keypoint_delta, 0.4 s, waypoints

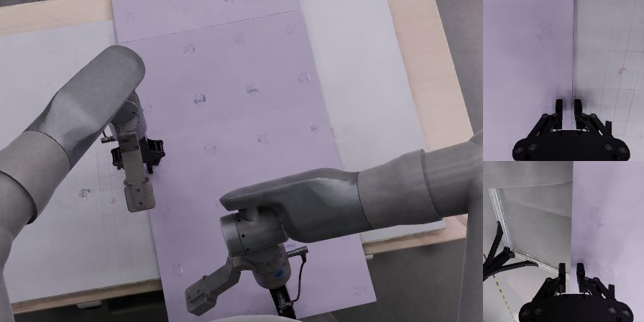R 77 1104 69, 22 89 -39, -19 43 88, 14. L -175 1109 324, 3 98 -18, -98 -1 -21, 15. Camera 1126, 0 96 29, 100 0 0

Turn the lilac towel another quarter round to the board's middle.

R498496500506488477496510522 L499496500478501496526500506
